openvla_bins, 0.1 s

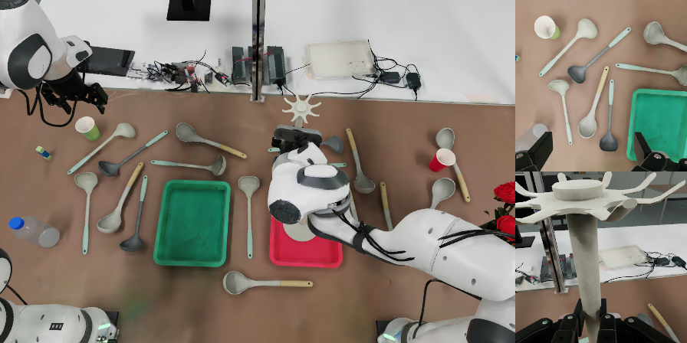R 118 -119 996, 17 -59 79, 98 16 -10, 20. L -481 -169 952, -3 43 90, 100 -3 5, 87. Camera 1267, 2 -42 -91

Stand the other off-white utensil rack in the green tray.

111 137 127 128 126 124 0 128 128 128 128 128 128 254
